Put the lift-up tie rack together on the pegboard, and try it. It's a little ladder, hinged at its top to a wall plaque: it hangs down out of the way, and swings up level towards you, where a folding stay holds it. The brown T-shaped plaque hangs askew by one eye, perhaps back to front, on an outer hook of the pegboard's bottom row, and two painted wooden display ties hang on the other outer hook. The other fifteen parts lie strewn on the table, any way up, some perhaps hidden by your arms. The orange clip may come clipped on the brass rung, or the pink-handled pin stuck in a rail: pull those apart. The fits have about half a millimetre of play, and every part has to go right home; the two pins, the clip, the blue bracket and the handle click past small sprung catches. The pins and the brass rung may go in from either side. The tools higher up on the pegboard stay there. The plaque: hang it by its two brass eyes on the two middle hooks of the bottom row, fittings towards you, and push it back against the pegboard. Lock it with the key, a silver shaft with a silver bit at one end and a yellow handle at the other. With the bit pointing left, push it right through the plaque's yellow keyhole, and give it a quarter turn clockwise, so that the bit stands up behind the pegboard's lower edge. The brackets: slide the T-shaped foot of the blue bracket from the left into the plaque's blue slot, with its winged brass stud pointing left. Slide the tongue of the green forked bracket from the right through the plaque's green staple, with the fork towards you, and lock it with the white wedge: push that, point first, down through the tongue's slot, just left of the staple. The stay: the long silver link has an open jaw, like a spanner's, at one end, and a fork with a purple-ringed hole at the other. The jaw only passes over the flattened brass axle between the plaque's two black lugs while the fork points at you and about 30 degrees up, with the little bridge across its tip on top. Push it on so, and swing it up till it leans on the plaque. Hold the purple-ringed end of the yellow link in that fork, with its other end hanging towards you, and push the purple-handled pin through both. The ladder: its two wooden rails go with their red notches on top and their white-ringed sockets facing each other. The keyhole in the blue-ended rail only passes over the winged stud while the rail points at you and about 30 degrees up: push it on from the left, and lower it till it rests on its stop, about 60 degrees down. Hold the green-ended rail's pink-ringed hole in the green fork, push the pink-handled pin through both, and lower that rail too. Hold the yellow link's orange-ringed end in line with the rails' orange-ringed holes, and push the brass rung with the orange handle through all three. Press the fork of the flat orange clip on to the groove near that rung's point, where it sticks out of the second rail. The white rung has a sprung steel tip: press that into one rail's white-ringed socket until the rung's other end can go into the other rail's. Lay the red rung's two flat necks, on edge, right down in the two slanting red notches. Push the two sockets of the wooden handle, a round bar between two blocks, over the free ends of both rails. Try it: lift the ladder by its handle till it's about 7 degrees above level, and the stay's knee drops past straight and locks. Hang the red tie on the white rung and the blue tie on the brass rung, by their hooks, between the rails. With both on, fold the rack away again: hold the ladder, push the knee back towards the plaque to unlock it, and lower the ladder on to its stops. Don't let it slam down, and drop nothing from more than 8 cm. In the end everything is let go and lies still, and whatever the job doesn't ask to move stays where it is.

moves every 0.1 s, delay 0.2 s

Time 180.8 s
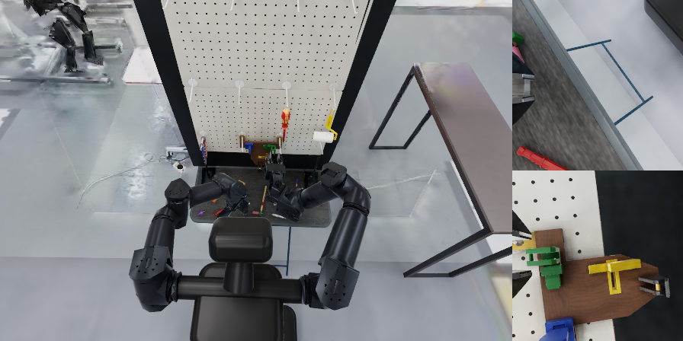C556 R521752438498516599402481501031e576693355 L486827406519598512419509557016e428728356

R515510499506500517500 L505476504496487487490
R514510498506499517500 L505476503496487487490
R514510499506500517500e516541484 L505476504497487486490
R514511499506500517500e515543481 L505477504497487486490
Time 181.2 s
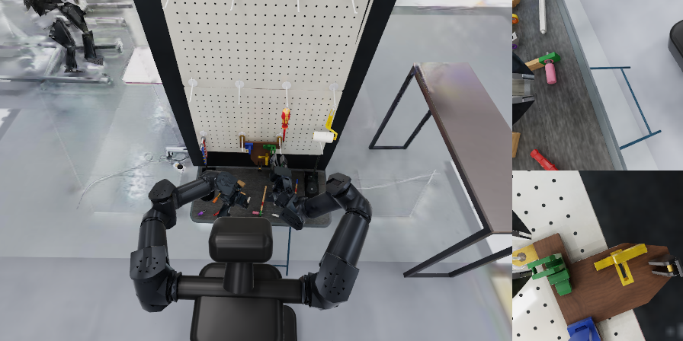C556 R526753438493505600410457496031e581707352 L489817407534593511412527540016e418728354

R517511499505501518500 L505477503496487487490
R516511498505501518500 L506477503496487487490
R514509498506500518500 L505477503496486487490e481512485
R515510498506500518500e506541473 L504477503496486487490e482513484
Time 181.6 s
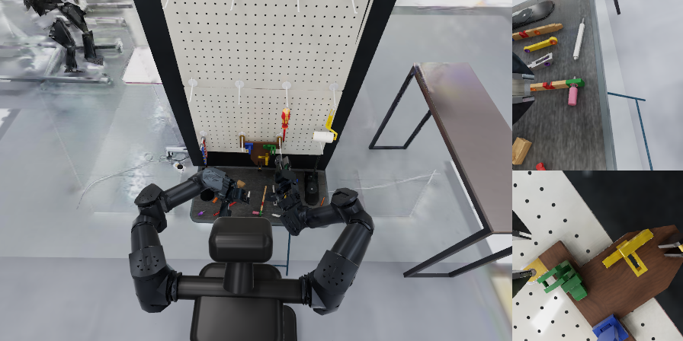C556 R531755438492493599424436489031e585722345 L491807409550585515414547521016e409730350

R516510498506500518500e504541471 L505477502496487486490
R519512498505501518500 L504477503496487487490
R516511498505501518500 L504477503496487487490
R514509499506500518500 L505477503496487487490
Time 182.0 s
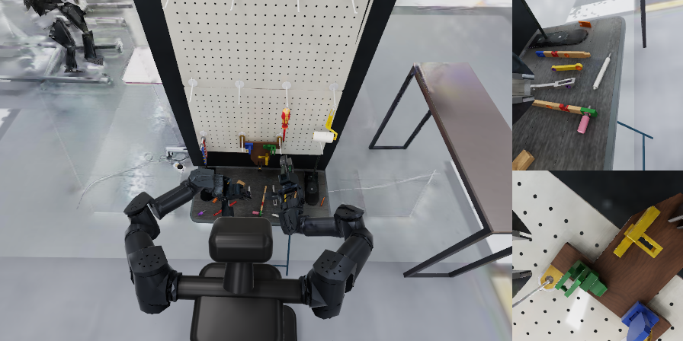C556 R536757437493480598443421480031e586735336 L493797411562576521423563501016e402734345

R513509498506500518500 L505478503496487487490
R515509498506500518500 L505480504495487487490
R514509499506500518500 L505481506495488487490
R517509503506501518500 L505481507495488487490
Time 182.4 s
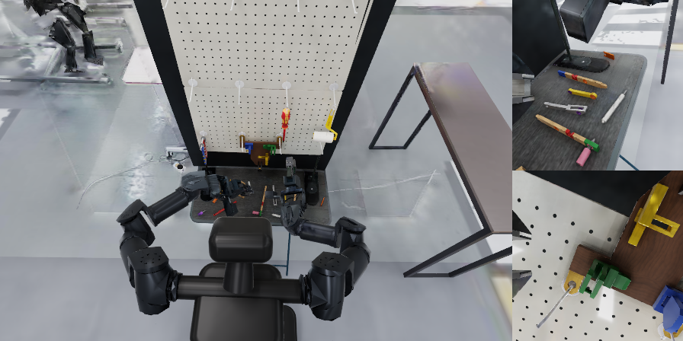C556 R542759437498469595465411470031e584744329 L496787413571564529438576482016e398738339

R519509505506502518500 L504481508494487486490
R523509510506503517500 L505482507494487486490
R525509514506503517500 L505482508494488487490
R526507515506503516500e481510500 L506481507494488486490
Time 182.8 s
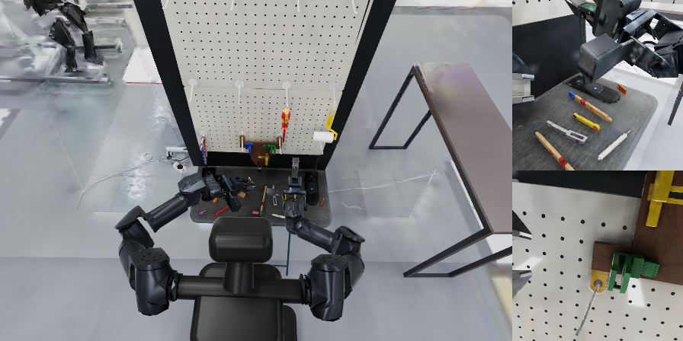C556 R549761439508460591488409461031e579750325 L498779417576553539459584466016e397742335

R524507514506503515500e481508502 L506480508495488486490
R518508509504503511500 L507481506495488486490
R511505506502502506500 L507480507495488486490
R504502503501501503500 L507480507494488486490
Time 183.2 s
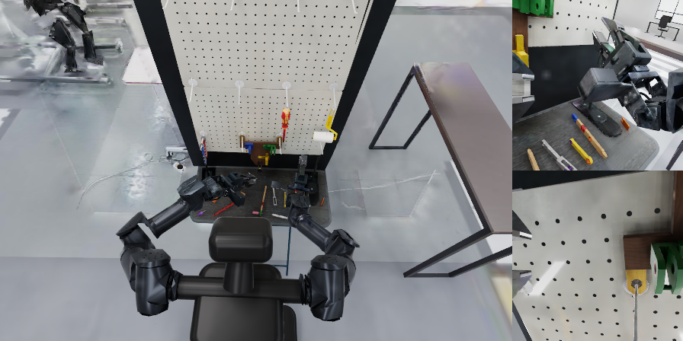C556 R558764445520455587505412454031e574753325 L499772421577541549483587453016e398747331

L506480508494488486490
L507479507495488486490
L506480507494488486490
L507480507494488486490
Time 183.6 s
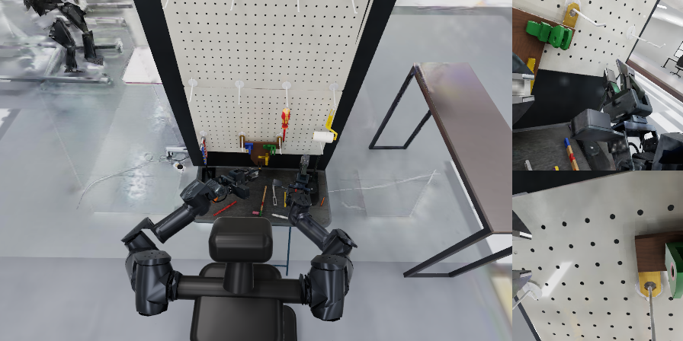C556 R559764446522455587507412453031e572753326 L501764425574531560510583445016e403752328

L506480508495488487490e524516492
L507480508495488486490e527515493
L506481510494487486490
L506483511495487487490
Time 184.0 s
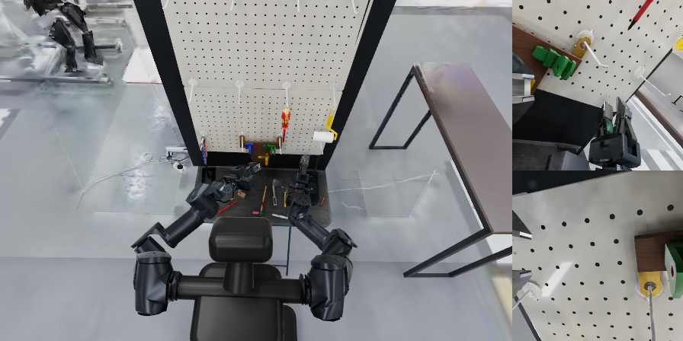C556 R559764446522455587507412453031e572753326 L504756429567522571535574443016e412757326

L506483512496487486490
L506485513495487486490
L505486514495487487490e526500507
L505486514495487487490e523497510
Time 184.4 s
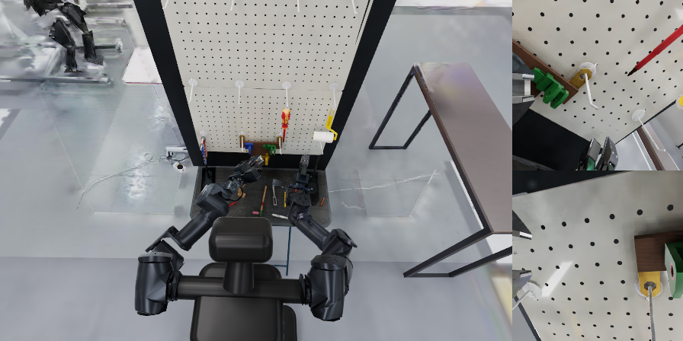C556 R559764446522455587507412453031e572753326 L505749434556516581559561447016e424761325

L506484515495487488490
L508482514495487487490
L506483515495487487490
L505484515495487487490e511485521
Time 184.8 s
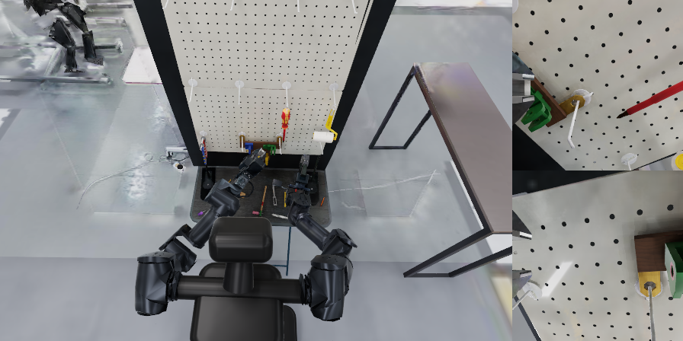C556 R559764446522455587507412453031e572753326 L507744440541513590579544457016e435759328

L504483516496487488490
L504481516497487489490
L505483515496487488490
L506481515497487489490
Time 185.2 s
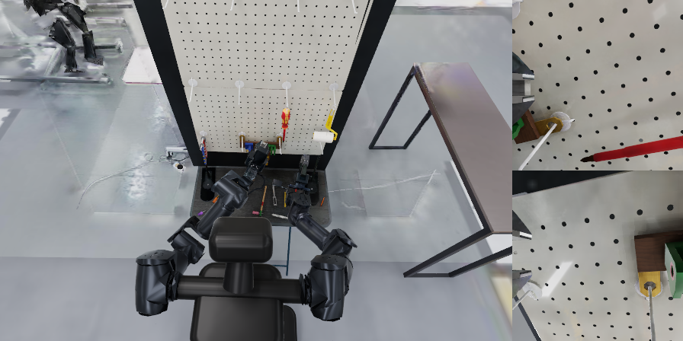C556 R559764446522455587507412453031e572753326 L509739446525515596593524472016e441754336

L506483514497489490490
L505487510498493494490
L504490509499493495490e499479518
L504493509498493494490
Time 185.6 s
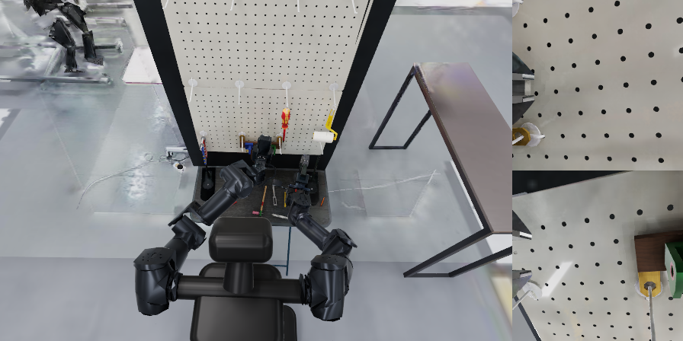C556 R559764446522455587507412453031e572753326 L510734451512518598599508487015e442744345

L502494508499494496490
L502499504500497497490
L503503502500499499490
L501506502499498499490e496492506
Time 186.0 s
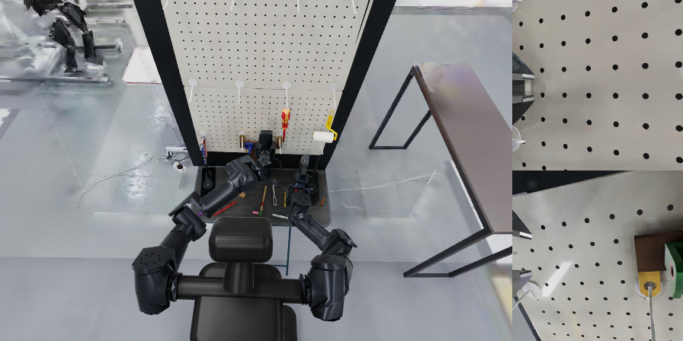C556 R559764446522455587507412453031e572753326 L511732453505519598600501495015e442739349

L501505501e494491507
L499504502
L499503501
hold
